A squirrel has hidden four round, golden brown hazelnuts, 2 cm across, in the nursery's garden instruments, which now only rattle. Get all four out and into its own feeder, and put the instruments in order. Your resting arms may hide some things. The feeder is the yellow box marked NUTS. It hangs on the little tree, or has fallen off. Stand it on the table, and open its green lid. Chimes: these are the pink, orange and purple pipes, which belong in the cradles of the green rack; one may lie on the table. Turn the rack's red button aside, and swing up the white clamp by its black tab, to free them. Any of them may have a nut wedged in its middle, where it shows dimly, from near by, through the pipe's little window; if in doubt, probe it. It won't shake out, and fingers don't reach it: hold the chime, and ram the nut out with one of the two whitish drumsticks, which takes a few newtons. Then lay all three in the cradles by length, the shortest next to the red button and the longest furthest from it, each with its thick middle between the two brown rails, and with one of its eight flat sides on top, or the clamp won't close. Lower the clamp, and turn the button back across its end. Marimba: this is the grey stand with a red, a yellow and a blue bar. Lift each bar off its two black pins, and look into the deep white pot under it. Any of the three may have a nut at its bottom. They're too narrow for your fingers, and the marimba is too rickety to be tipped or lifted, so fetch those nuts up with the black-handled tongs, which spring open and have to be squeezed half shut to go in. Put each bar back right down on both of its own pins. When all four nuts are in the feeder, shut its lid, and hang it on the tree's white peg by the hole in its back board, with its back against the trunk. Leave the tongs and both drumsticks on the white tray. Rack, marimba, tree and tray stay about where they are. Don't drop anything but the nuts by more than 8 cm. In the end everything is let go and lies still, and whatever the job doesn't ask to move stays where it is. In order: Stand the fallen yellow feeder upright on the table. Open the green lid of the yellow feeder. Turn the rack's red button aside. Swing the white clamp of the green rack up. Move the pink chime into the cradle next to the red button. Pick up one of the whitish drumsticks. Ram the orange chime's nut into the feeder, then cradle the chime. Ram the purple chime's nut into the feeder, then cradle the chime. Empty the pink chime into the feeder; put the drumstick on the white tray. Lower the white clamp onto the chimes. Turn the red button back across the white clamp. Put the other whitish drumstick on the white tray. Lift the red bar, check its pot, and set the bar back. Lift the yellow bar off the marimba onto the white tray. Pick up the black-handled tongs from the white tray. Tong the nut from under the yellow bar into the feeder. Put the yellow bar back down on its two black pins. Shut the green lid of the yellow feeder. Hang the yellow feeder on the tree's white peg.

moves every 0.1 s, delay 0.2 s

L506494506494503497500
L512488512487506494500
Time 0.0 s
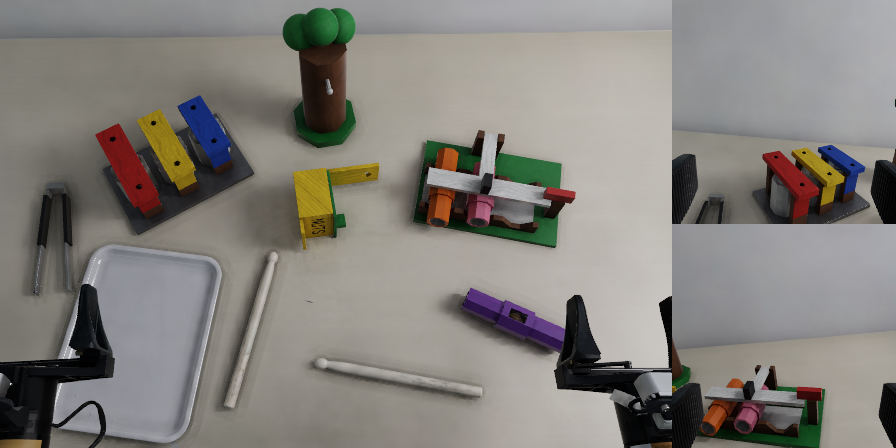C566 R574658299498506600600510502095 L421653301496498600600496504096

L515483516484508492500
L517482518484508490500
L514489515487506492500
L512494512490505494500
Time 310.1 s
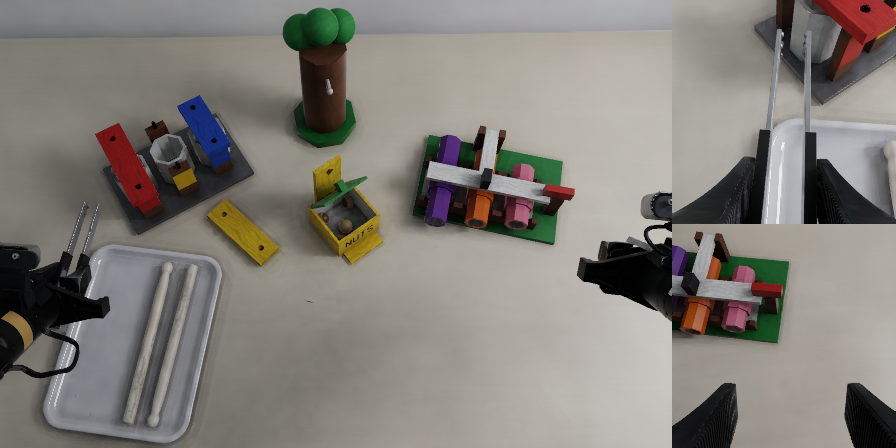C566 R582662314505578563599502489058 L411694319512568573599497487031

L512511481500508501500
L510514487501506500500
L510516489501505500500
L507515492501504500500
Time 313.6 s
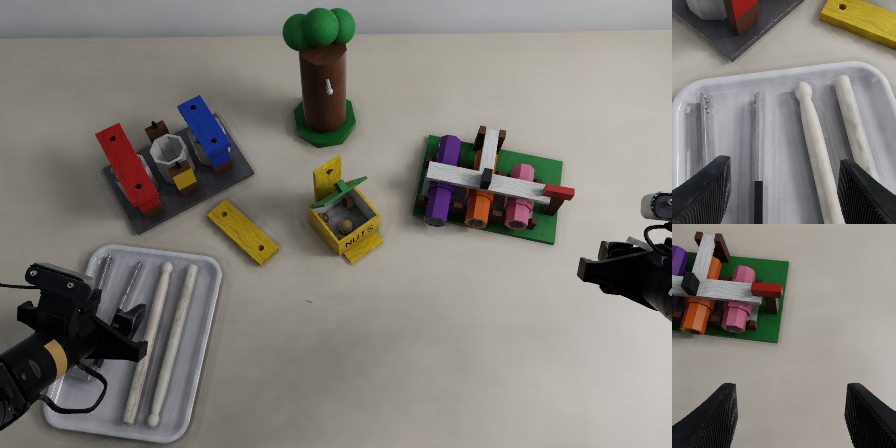C566 R582662314505578563599502489058 L429698313523575562594499467058

L522501523493488503500
L525501525492486503500
L522500523493484502500
L520500521494483502500
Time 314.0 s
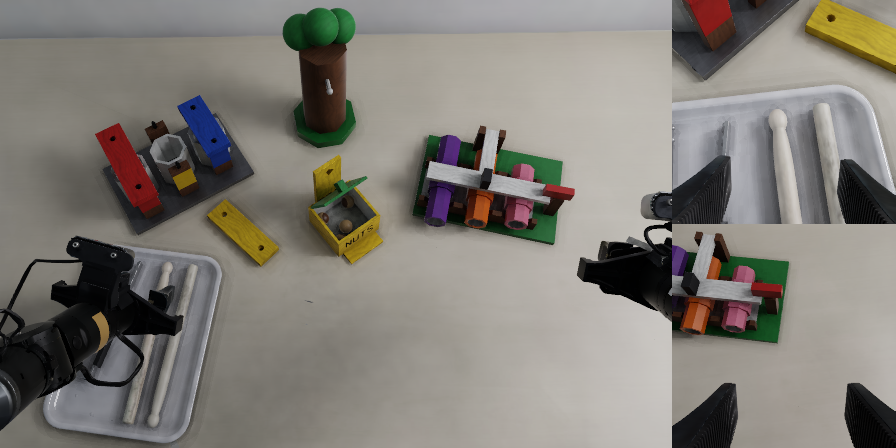C566 R582662314505578563599502489058 L438699321514581557597500477058

L521500521494480502500
L522499521494477502500
L521499520495475501500
L520499519495475501500
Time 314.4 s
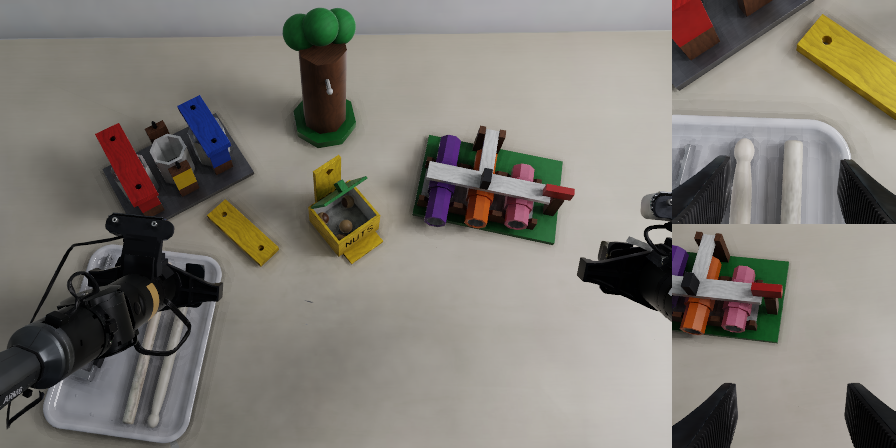C566 R582662314505578563599502489058 L447700327502585553600500496058

L518499517496475501500
L518499516496475500500
L517498514496474500500
L516498513497474500500
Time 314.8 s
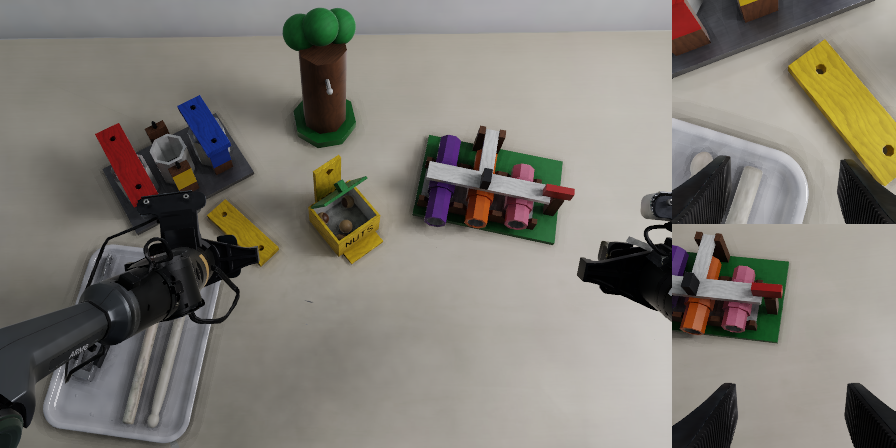C566 R582662314505578563599502489058 L453701332490587548598500520058

L515498512497475499500
L514498511497476499500
L509497507498483500500
L508497506498485500500
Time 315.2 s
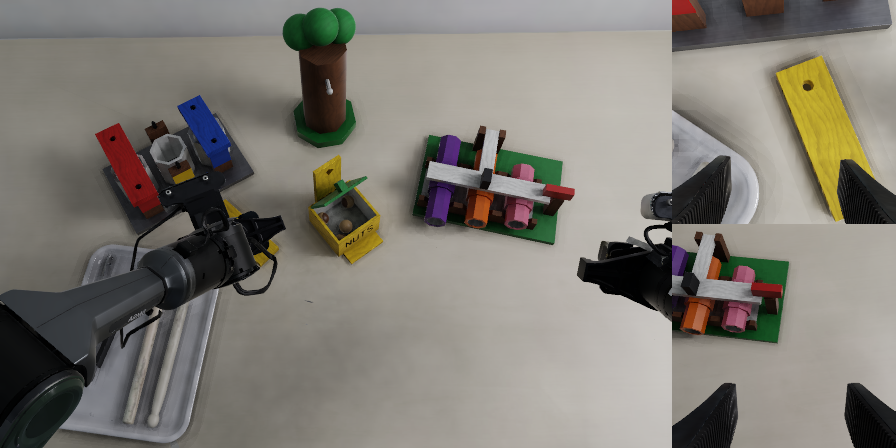C566 R582662314505578563599502489058 L459701336480589540589500546058

L508497506498485500500
L509497506498485499500
L506496504499489500500
L504496503499491500500
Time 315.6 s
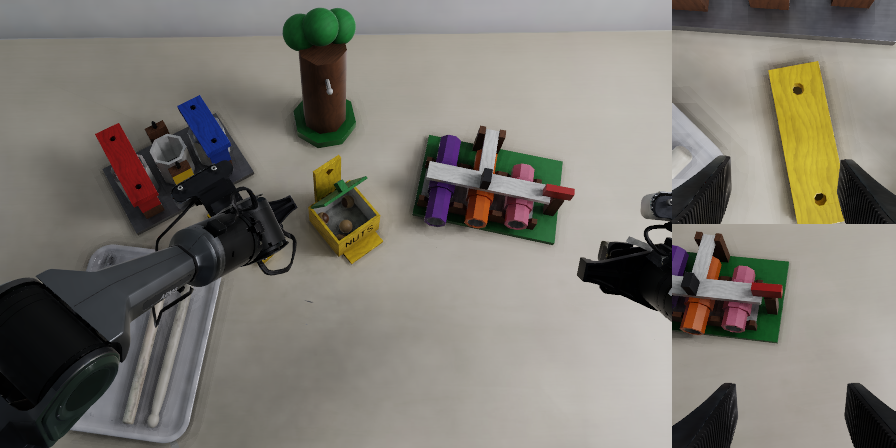C566 R582662314505578563599502489058 L462702339475590535580499559058

L504496503499491500500
L506496504499490500500
L506496504499489500500
L505496503499490500500
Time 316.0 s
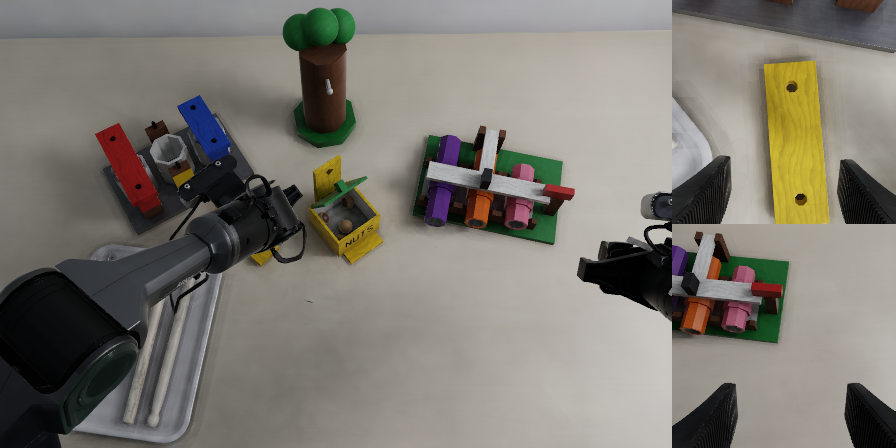C566 R582662314505578563599502489058 L465702340473591530573499568058

L503496501499494500500
L501496500499497501500
L500496500
L499496500
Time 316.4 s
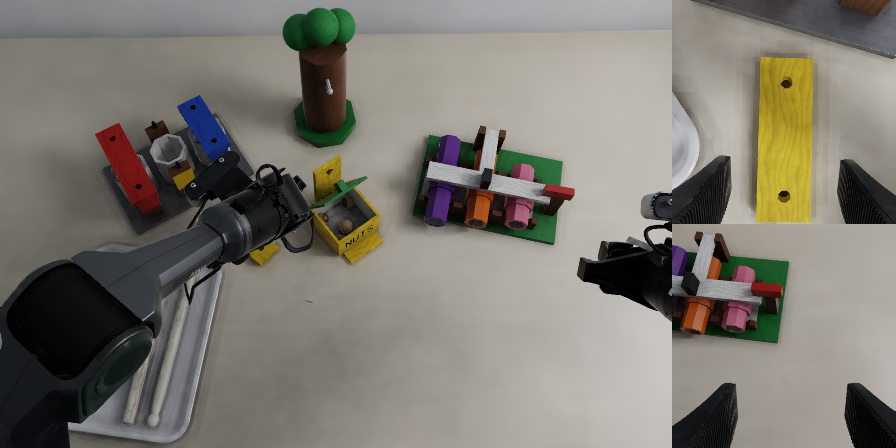C566 R582662314505578563599502489058 L466702341472592528569499573058

L499495500
L499495500
L499496500
L500497500
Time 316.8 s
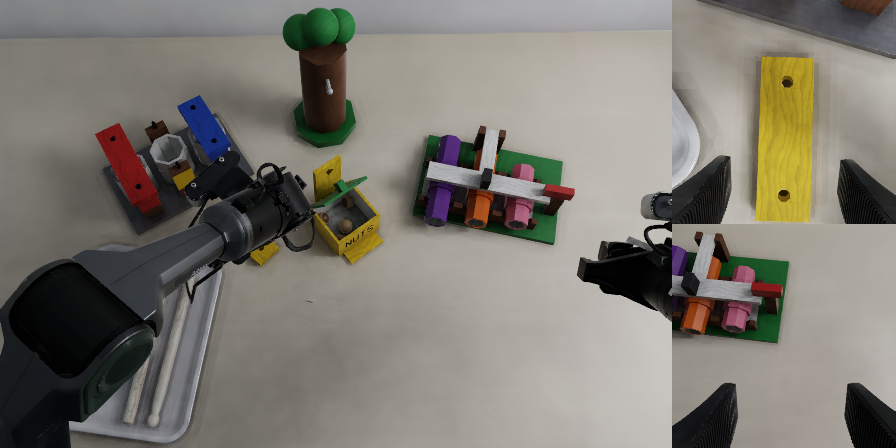C566 R582662314505578563599502489058 L466702341471592527568500573058

hold
hold
hold
hold
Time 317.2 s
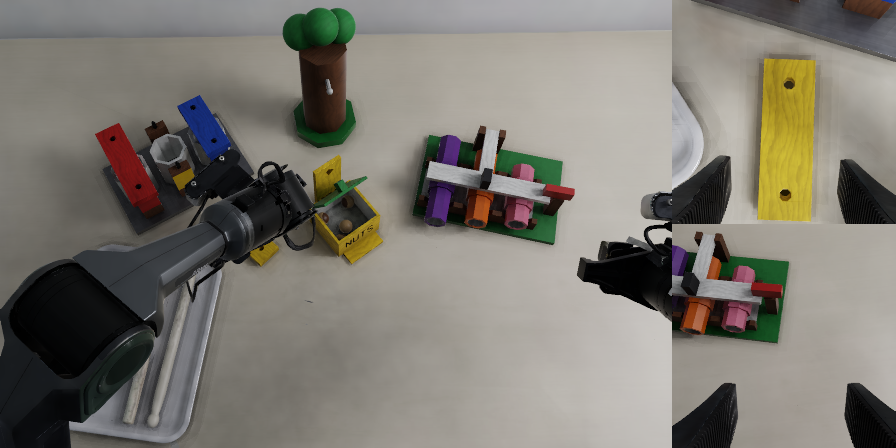C566 R582662314505578563599502489058 L466702341471592527568500573058

L497509504
L494516507
L494517507
L494518507
L493517507
L492517506
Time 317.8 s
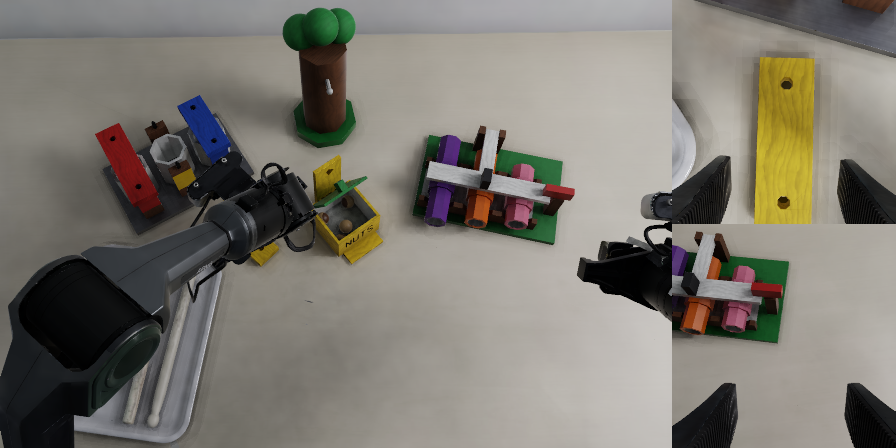C566 R582662314505578563599502489058 L466705342471592527569500572058

L492515505
L493512504
L494510503
L494511503
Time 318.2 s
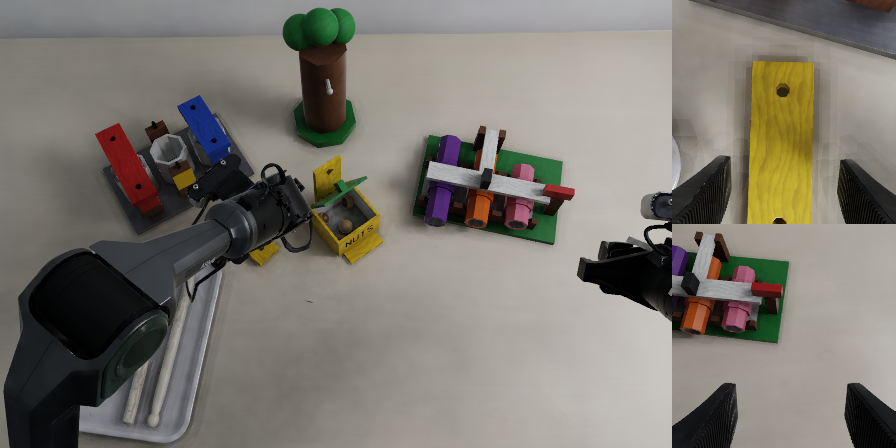C566 R582662314505578563599502489058 L464709343471592527569500572058

L494512504
L493513504
L494510503
L495507502
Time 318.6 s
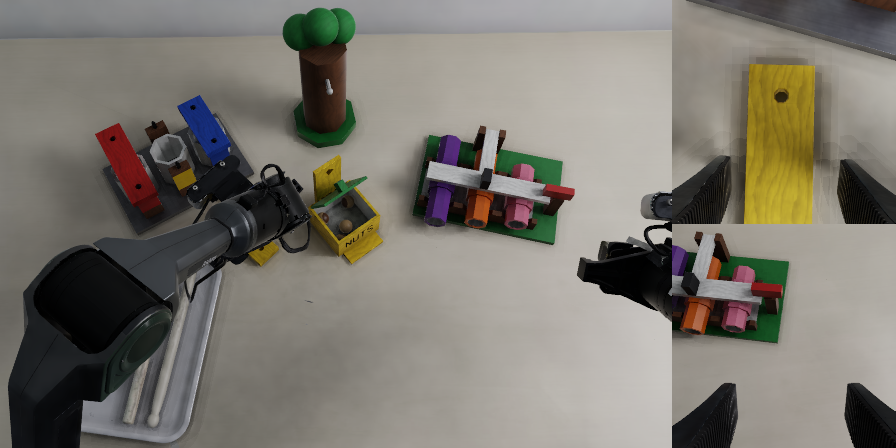C566 R582662314505578563599502489058 L464711344471592527569500572058

L496505501
L496504500
L497504500
L498502500
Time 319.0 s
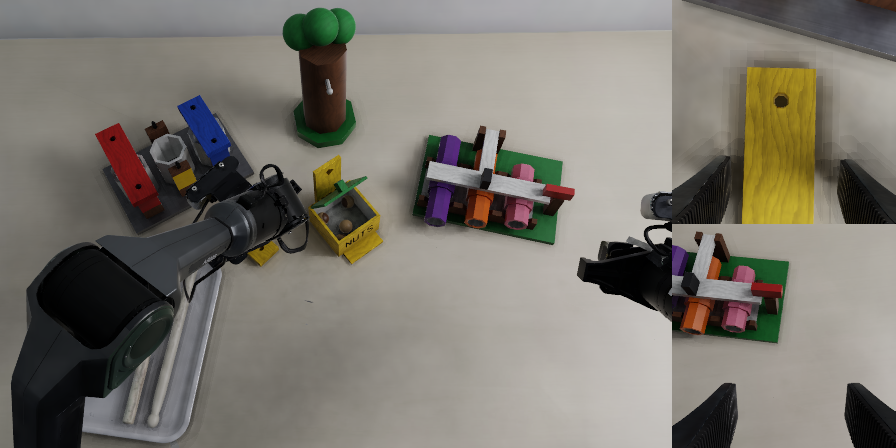C566 R582662314505578563599502489058 L463712344471592527569500573058

hold
hold
hold
L500500500500500500471
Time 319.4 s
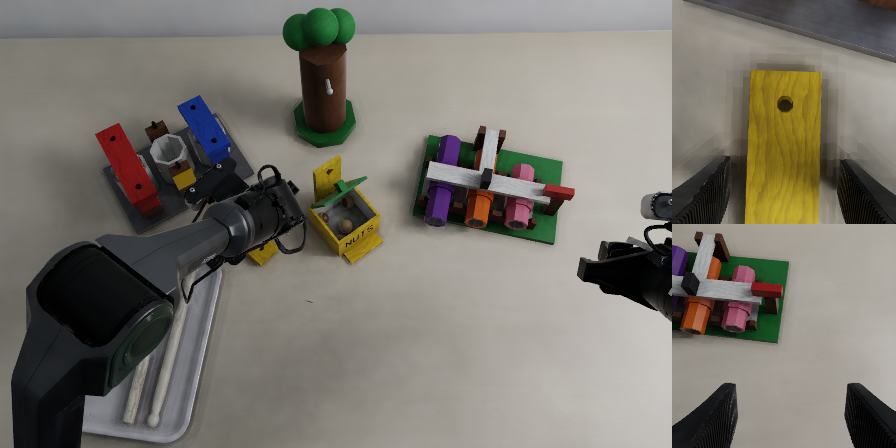C566 R582662314505578563599502489058 L462713344471592527569500573058

L500500500500500500471
L500500500500500500484
L500500500500500500492
L500500500500500500492
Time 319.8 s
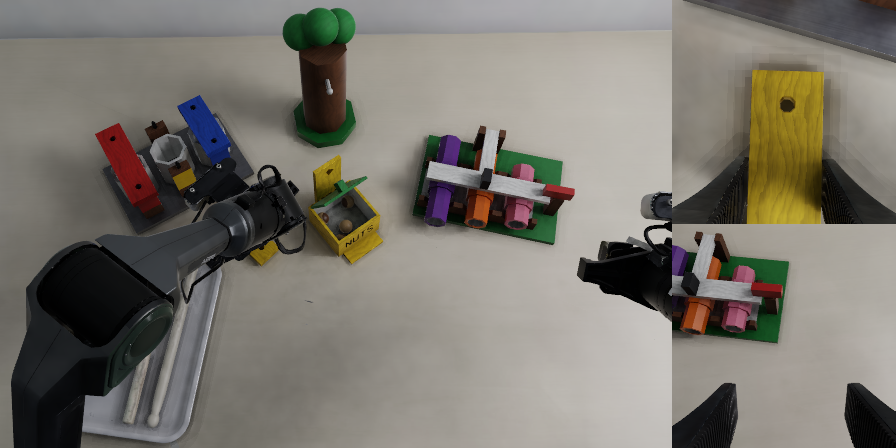C566 R582662314505578563599502489058 L462713344471592527569500573038

L500500500500500500492
L500485500
L499470500
L493452502501501497490
L488438505503503494490
L479435513503506493490
L473436520502509493490
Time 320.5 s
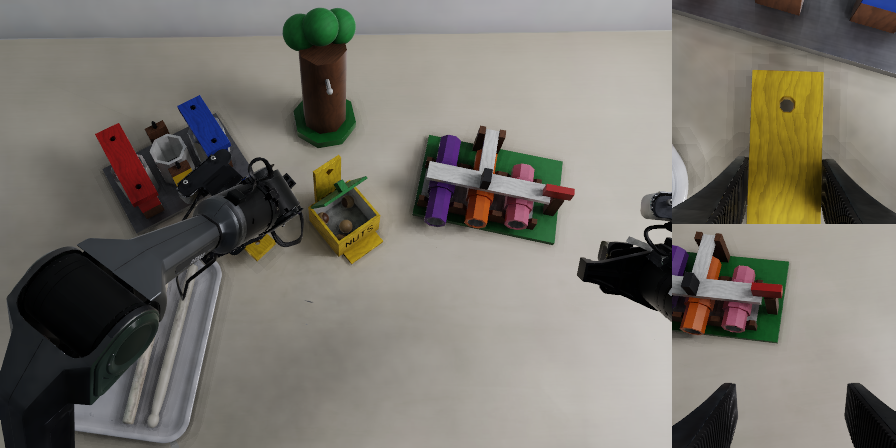C566 R582662314505578563599502489058 L460702345473592529569498572038

L472455527500510497490
L474471531499509500490
L476482532498509502490
L484490523497507501490
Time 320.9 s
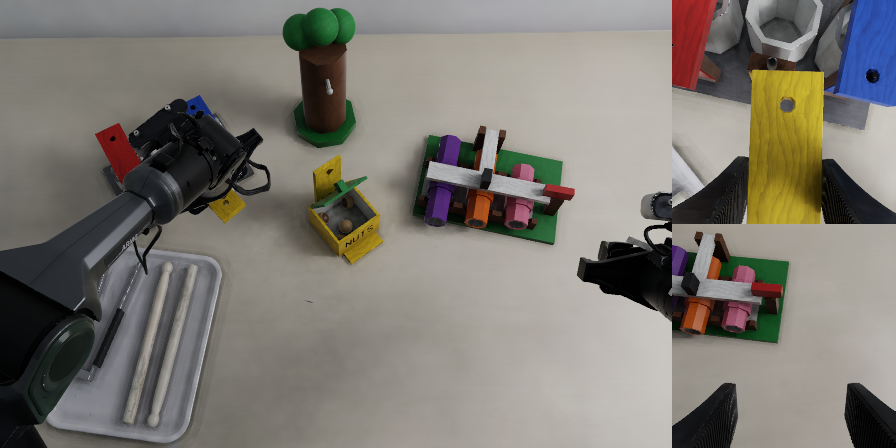C566 R582662314505578563599502489058 L451687354481593532575493565038

L482494521498507502490
L481495521499507503490
L480495522499507503490
L481495520500506503490
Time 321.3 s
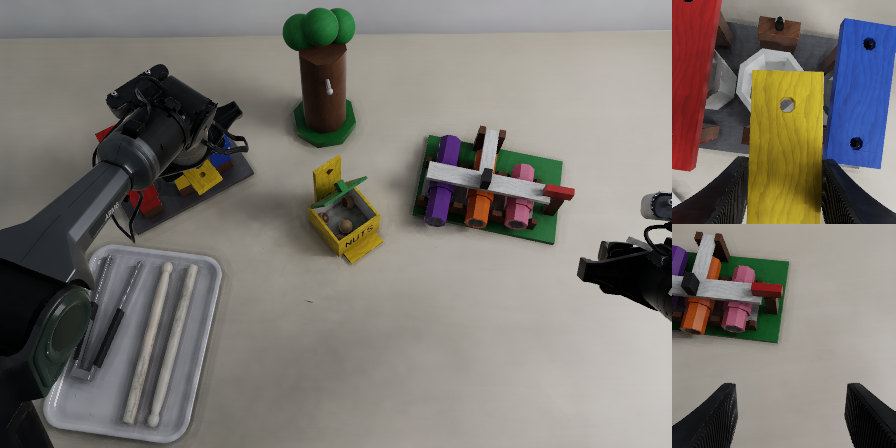C566 R582662314505578563599502489058 L444685362480593532580496560038

L487495515500505502490
L490497512500504502490
L492498510500504502490
L493498508501504501490
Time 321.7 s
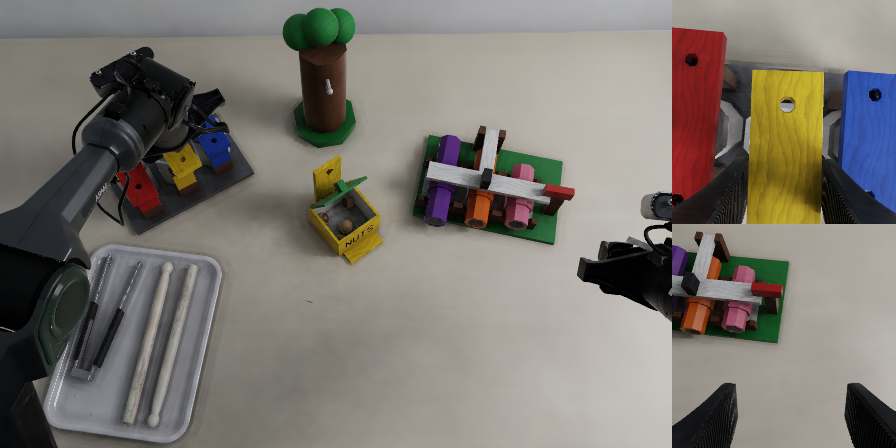C566 R582662314505578563599502489058 L438686368479592532583500556038

L493498507501503501490
L496496508502503501490
L499499507502502500490
L501502506
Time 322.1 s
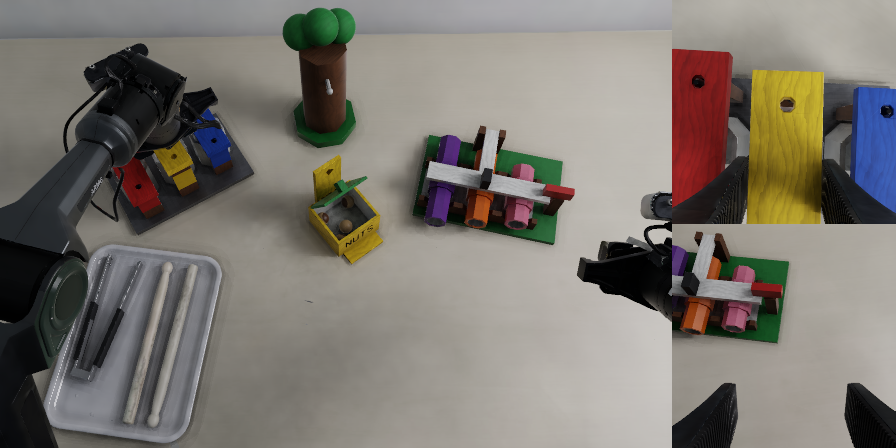C566 R582662314505578563599502489058 L435687369478592532584501554038

L502503506
L502502504
L501500503
L501499502
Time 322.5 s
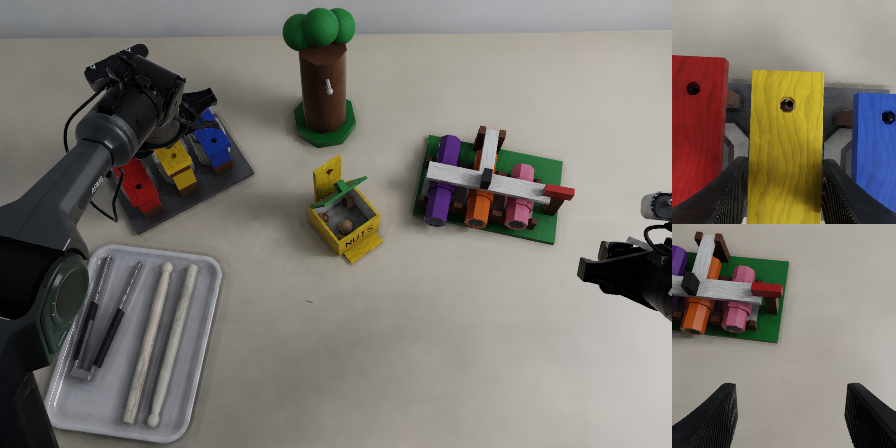C566 R582662314505578563599502489058 L435688370479592533584501554038

L501498502
L501498502
L501497503
L501497502
L501498502
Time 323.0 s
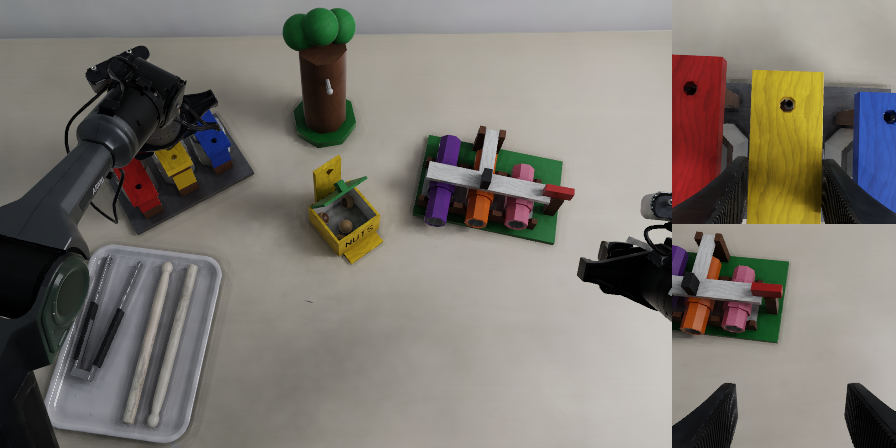C566 R582662314505578563599502489058 L435688370479592533585501553038

L501498502
L501498501
L501498501
L501498501
L501498501
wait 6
L499501500
L498503500
L499504500
L499506499
L498507499
L498509498
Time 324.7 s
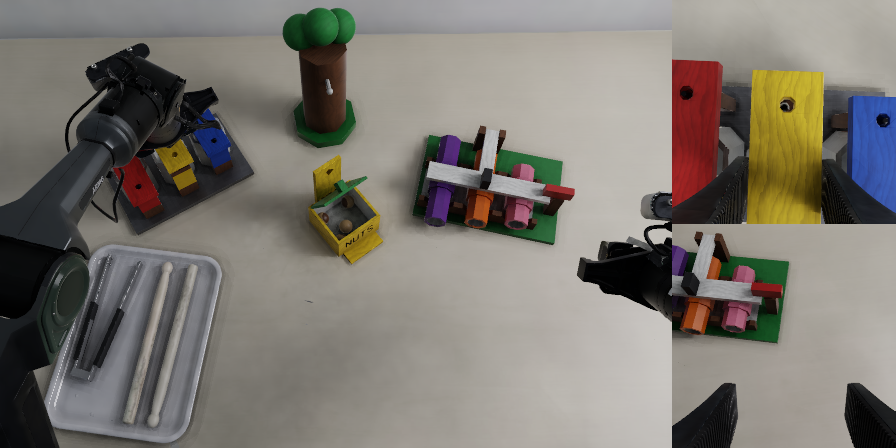C566 R582662314505578563599502489058 L436688371479592534585499553038

L498510498
L498510497
L498511497
L498513497
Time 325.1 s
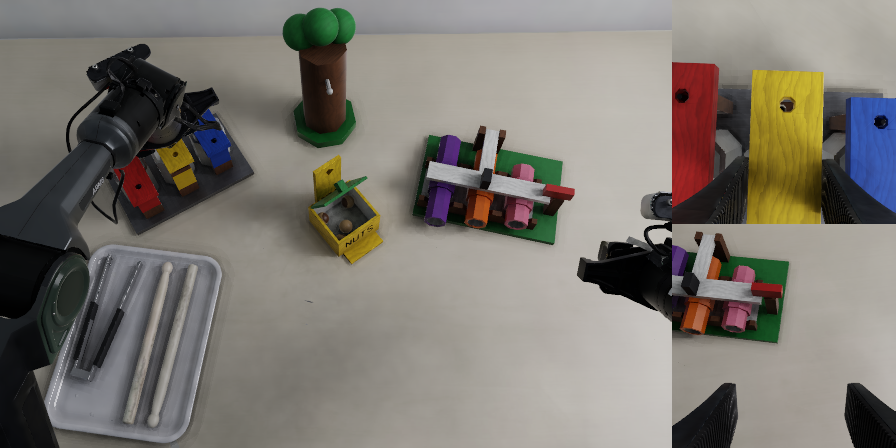C566 R582662314505578563599502489058 L436689371479591535585499552038

L498514499
L499515499
L499514499
L499513499
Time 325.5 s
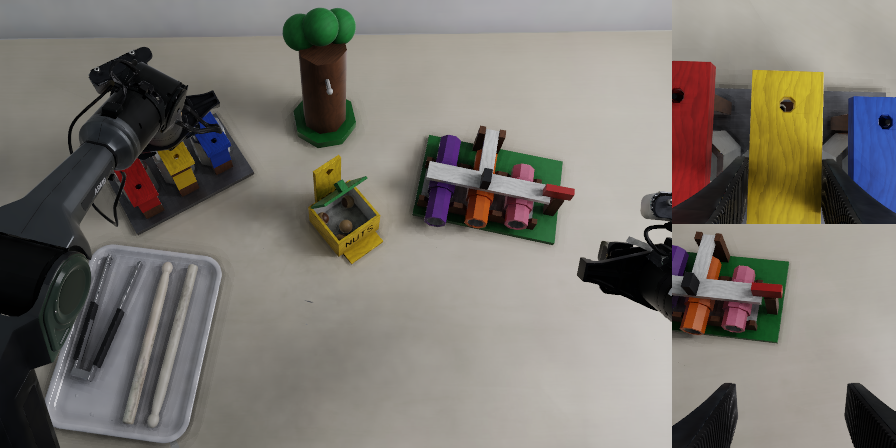C566 R582662314505578563599502489058 L436690371479591535585499552038

L499512499
L499513499
L499513499
L499512499
L499512499
L499513499
L499512499
L499505499
L499498498
L498490498
L498481498
L498485498
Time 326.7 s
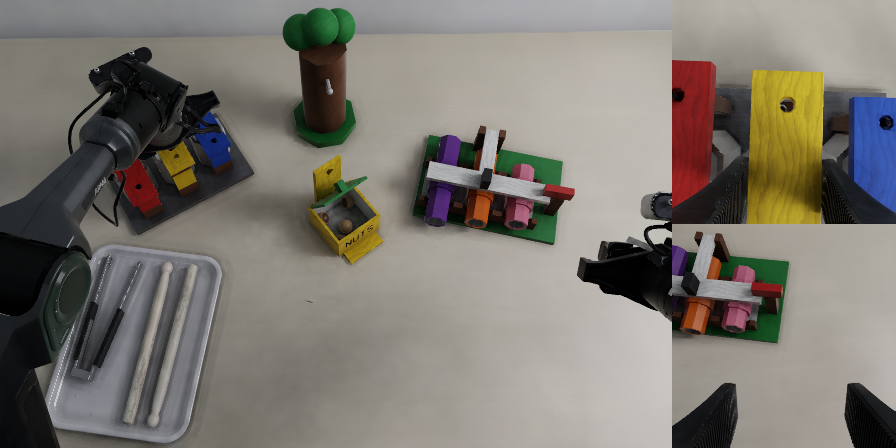C566 R582662314505578563599502489058 L436689372479591535585499553038

L499493496
L499500496
L500503496
L500504496
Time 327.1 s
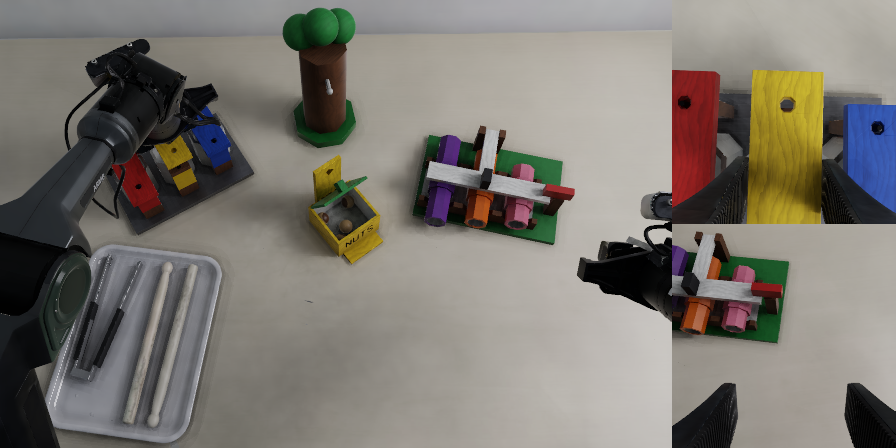C566 R582662314505578563599502489058 L435687372478591535585500552038

L500504496
L500502497
L500501497
L500502497
L500502497
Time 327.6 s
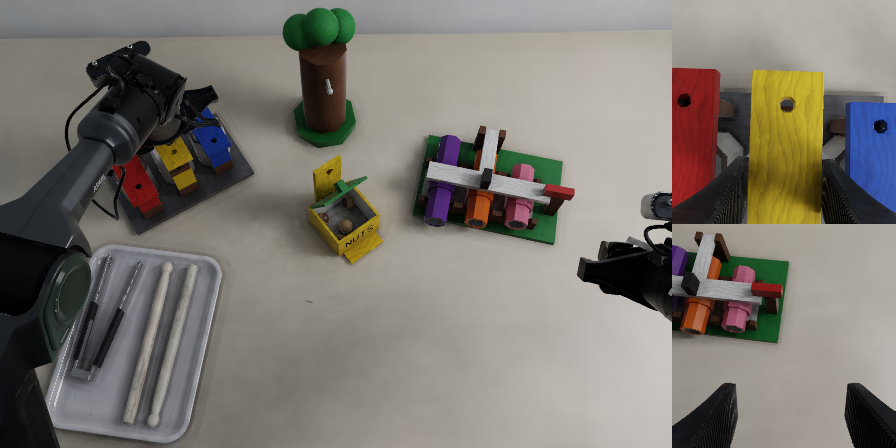C566 R582662314505578563599502489058 L435688372478591534585500552038

L500501498
hold
hold
hold
L499500499
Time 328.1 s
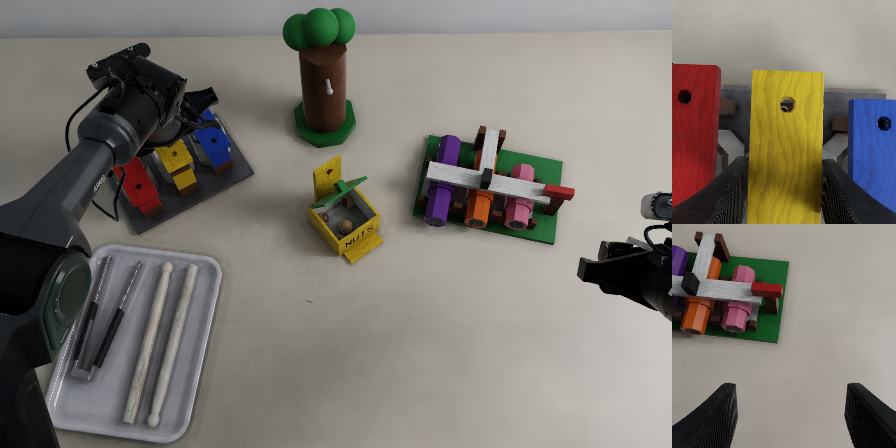C566 R582662314505578563599502489058 L436688371479592534585500553038

L500502498500501500490
L500503497
L500502498
L500501500
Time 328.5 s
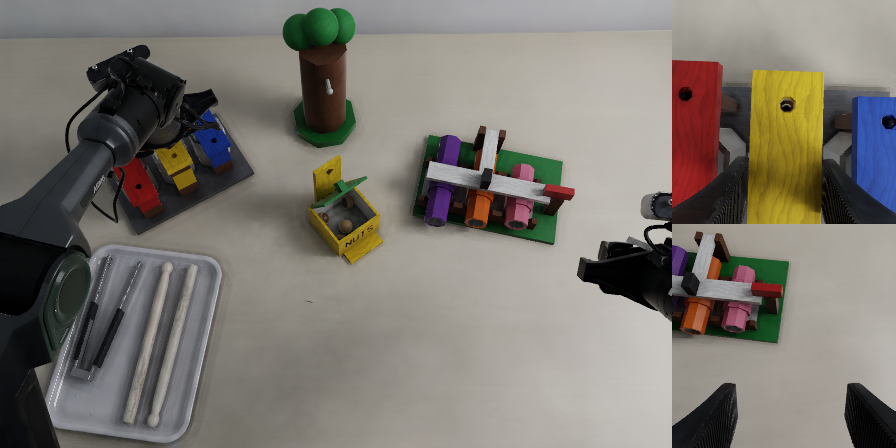C566 R582662314505578563599502489058 L435690370479592533585501553038

L501500501
L500501501
L500502500
L500503500
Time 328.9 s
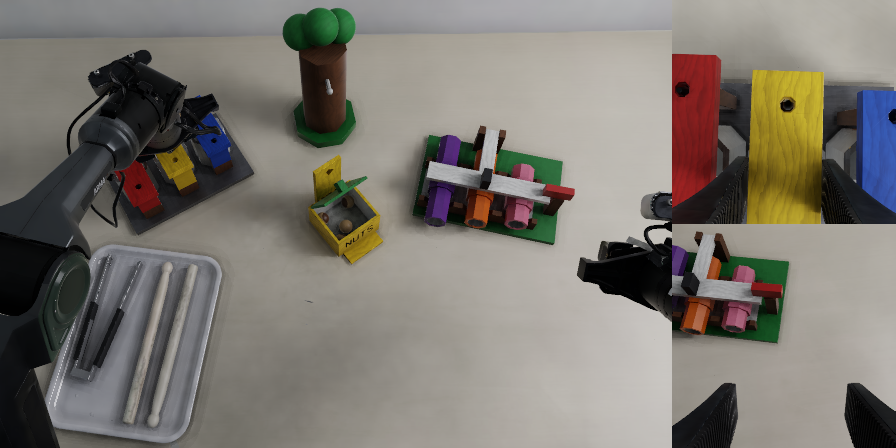C566 R582662314505578563599502489058 L435691370479592533585500552038

L500504500
L500506501
L500508501
L500508502
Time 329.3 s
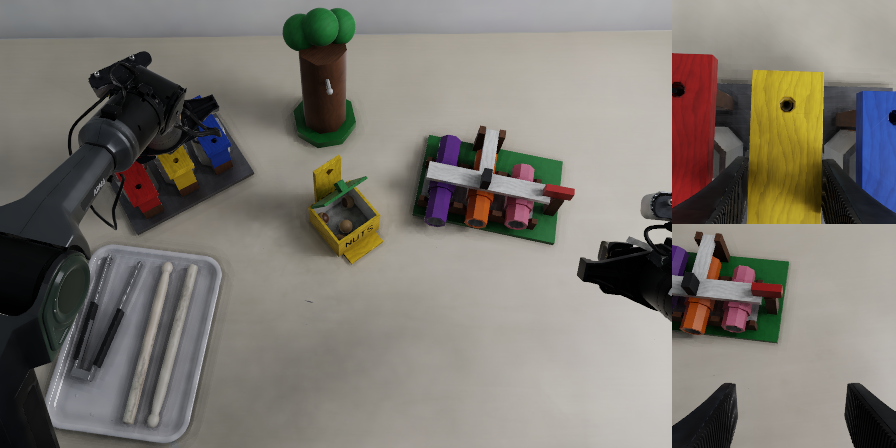C566 R582662314505578563599502489058 L436691370480592534585499552038

L500507501
L500505501
L500503501
L500502501
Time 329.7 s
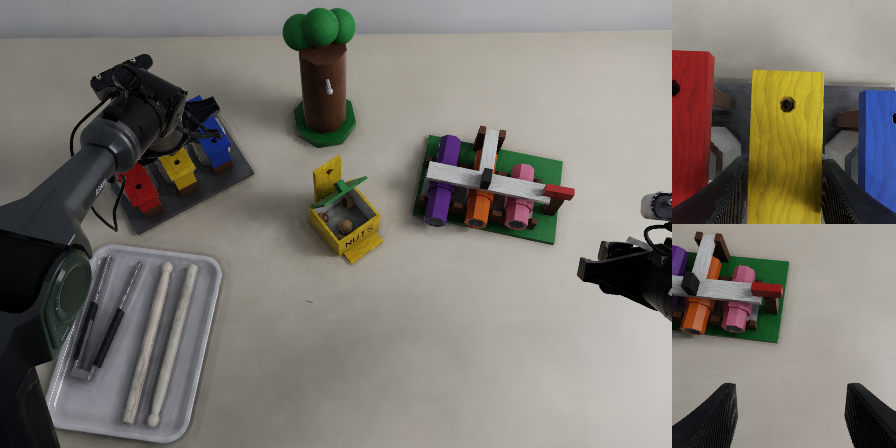C566 R582662314505578563599502489058 L436693371480592534585499552038

L500502501
L500502501
hold
hold
hold
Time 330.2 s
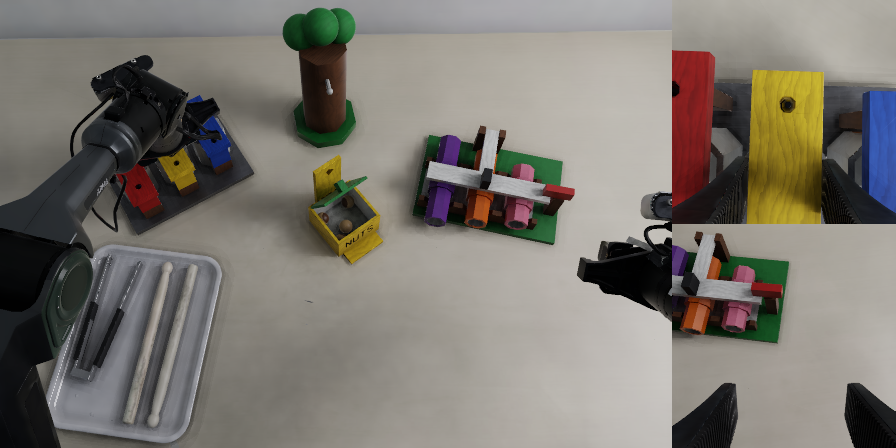C566 R582662314505578563599502489058 L435693371479592534585500553038

R486503505498496499500 L500500500500500500515
R472506511497493499500 L500500500500500500515
R463507515496491499500 L500500500500500500510
R474503513498494499500
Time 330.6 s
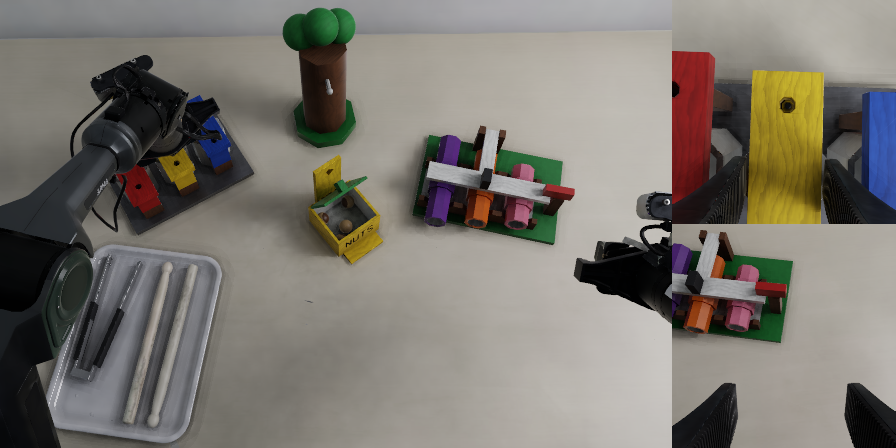C566 R578663315503579561600502493058 L435693371479592534585500552051

R473501515499493498494 L502493497
R468503517498492498494 L504487494
R461503520498490498500 L504481492
R473501515499494499500 L505482492
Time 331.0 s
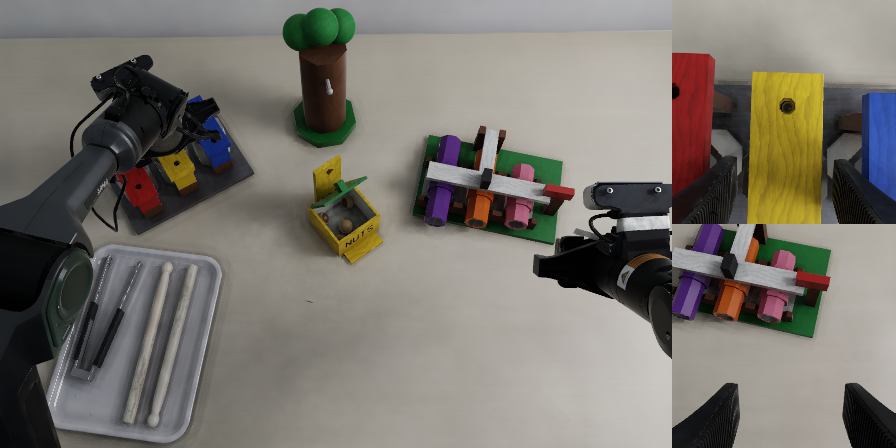C566 R568666319499582557600500502053 L435693371479592534585500552051

R473502515498493499500 L506480491
R468502516498492499500 L507478490
R461503519497490498500 L507475490
R472502514498493499500 L506479492
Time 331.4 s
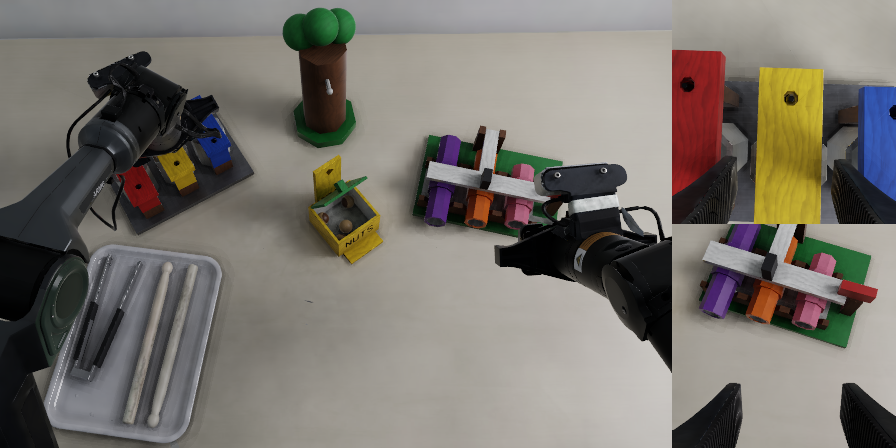C566 R558669323495585553599499511052 L436689369478592534585501553051

R472502514498493499492 L506486495
R468503515498492498492 L505491496
R460505517497490498500 L504493497
R471503512498493499500 L504493497
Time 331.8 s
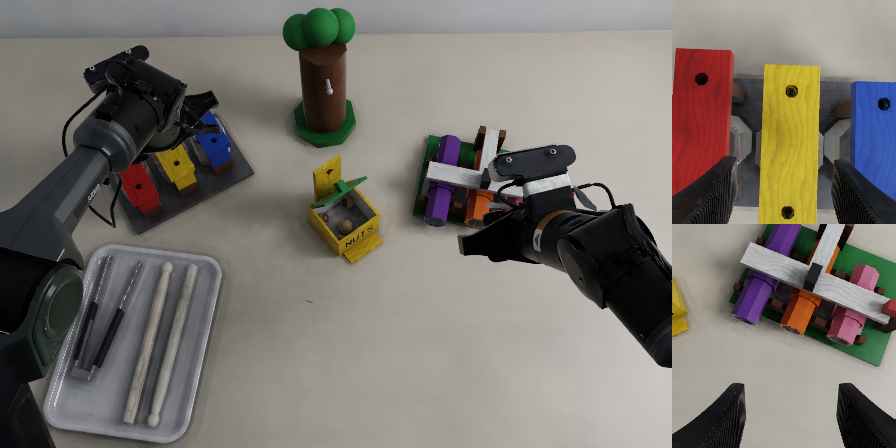C566 R548671328492587549598498520045 L436685368478591534585501553051

R471503512497492499500 L504493497
R467504513496491499500 L503494498
R460505515495489498500 L502496499
R471504509496492499500 L501498500
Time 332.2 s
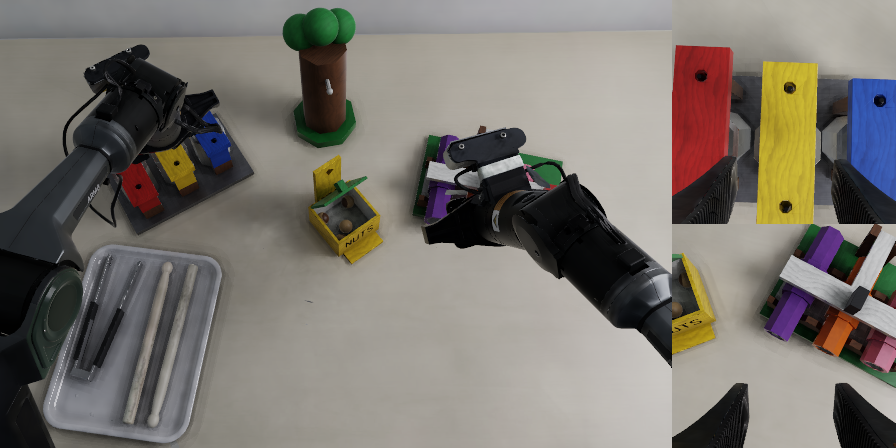C566 R536673334488589545595497530045 L437684367479592534585500553051

R471504509496492499492
R467505510496491498492
R461506513495490498500
R471504508496492498500
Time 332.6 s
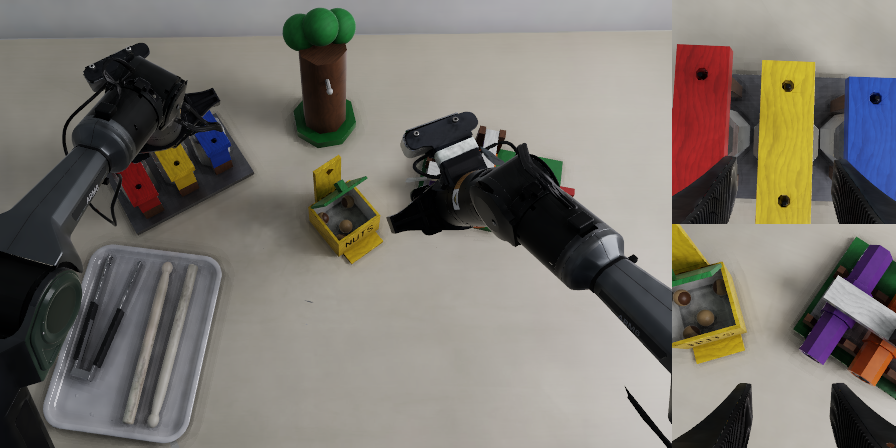C566 R526675339486591540592498539038 L437683367479592534585500553051

R471504508496492499500
R468504510496491498500
R463505512495490498500
R471504507496492499500
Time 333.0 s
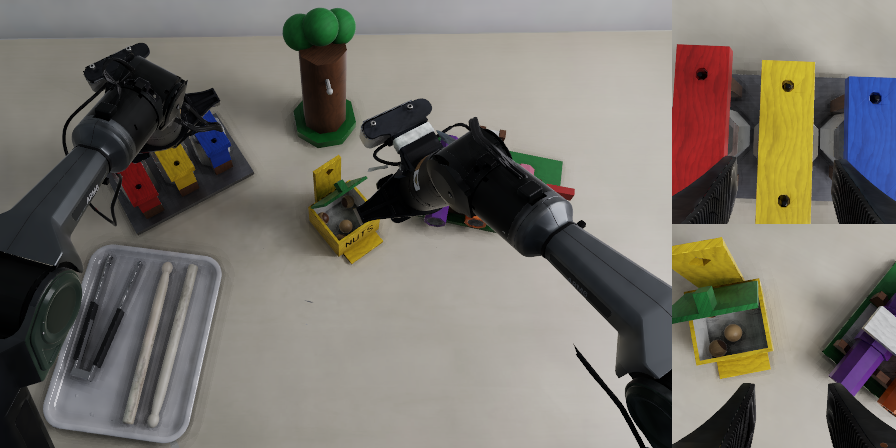C566 R516677343484593534588498547037 L437683367479592534585500553051

R476503505496493499493
R479502505497494499493
R479501505497494499500
R482501503497495499500
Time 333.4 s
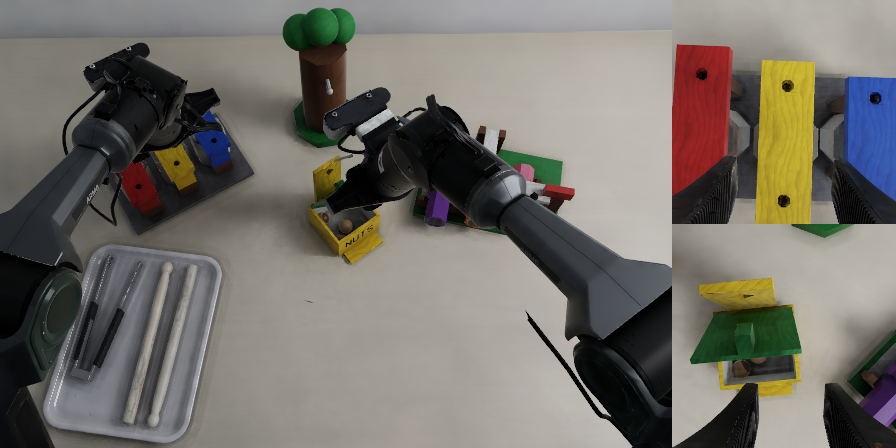C566 R509679346483594530585499553031 L437683367479592534585500553051

R485500501498496499500
R487500501498496499500
R488499500498496499500
R489499500498497500500
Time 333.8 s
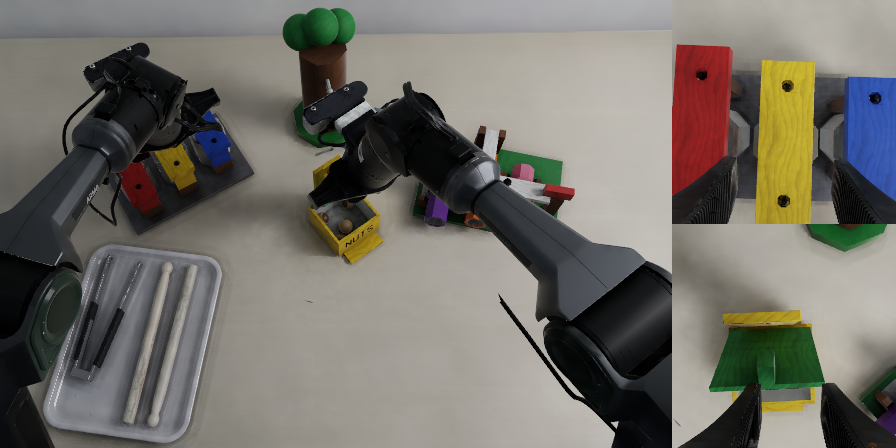C566 R504681348482595527583499556031 L437683367479592534585500553051

R490499500499497500500
R490499500499497500500
R492499499
R495498498
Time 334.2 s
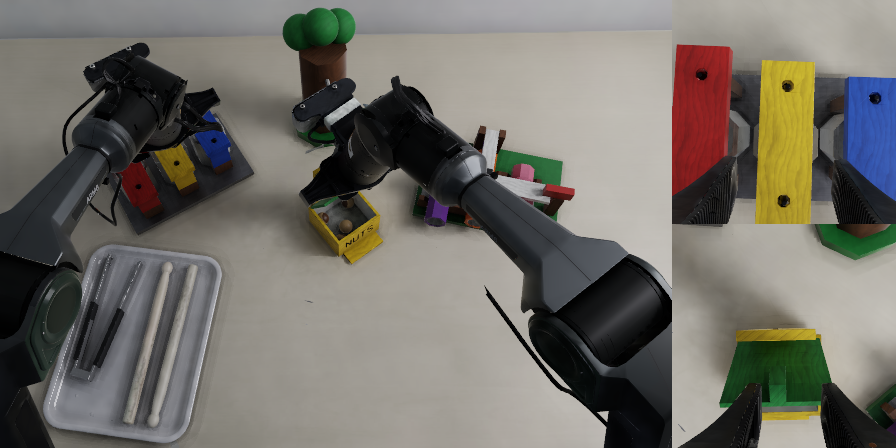C566 R502681350482595526581500558031 L437683367479592534585500553051

R497497497
R497497497
R497497497
R497497497
